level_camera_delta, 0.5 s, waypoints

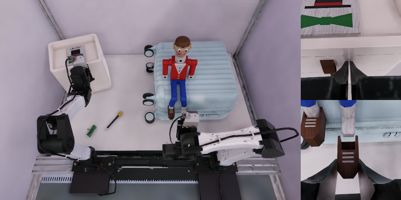R 126 787 338, 4 37 93, 100 -1 -4, 31. L -382 752 649, -27 20 94, 96 1 28, 0. Camera 971, -3 85 52, 100 4 0

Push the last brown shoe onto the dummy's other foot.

R503500508500500500469 L502502499499500500500
